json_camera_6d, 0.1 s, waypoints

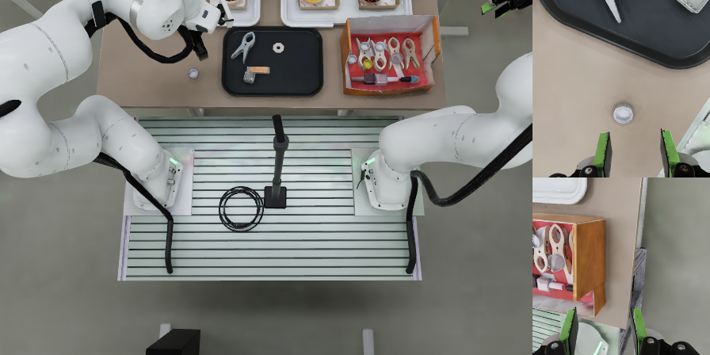R 639 -472 995, -37 20 91, 93 6 37, 51. L -205 -385 1079, 1 21 98, 44 88 -19, 47. Camera 1108, -1 -22 -98
{"right": {"position": [0.639, -0.472, 0.995], "rotation": [-0.020, -0.979, 0.203, 0.929, 0.057, 0.365], "gripper": 0.051}, "left": {"position": [-0.205, -0.385, 1.079], "rotation": [0.898, -0.433, 0.079, 0.440, 0.878, -0.190], "gripper": 0.047}}

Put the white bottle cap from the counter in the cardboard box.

{"right": {"position": [0.640, -0.472, 0.995], "rotation": [-0.021, -0.979, 0.202, 0.930, 0.055, 0.363], "gripper": 0.051}, "left": {"position": [-0.233, -0.380, 1.103], "rotation": [0.889, -0.450, 0.089, 0.459, 0.867, -0.195], "gripper": 0.047}}
